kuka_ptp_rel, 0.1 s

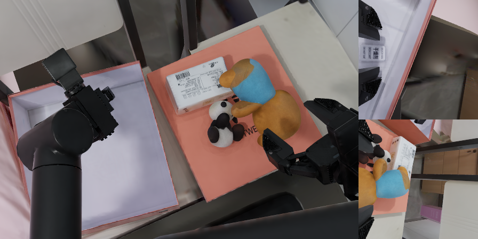R joints 58 -10 -5 -143 -5 26 4, 262 -233 209, 79 12 -60, 17 -99 2, 82. L joints -24 3 -23 -64 53 45 47, 488 106 25, 37 8 -93, 21 -98 0, 45. Camera 162 24 992, 21 -10 -97, -41 -91 0

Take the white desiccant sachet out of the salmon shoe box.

L: PTP_REL {A1 -0.02, A2 0.02, A3 -0.16, A4 0.42, A5 -0.13, A6 -0.31, A7 -0.32}
L: GRIP(43.9)
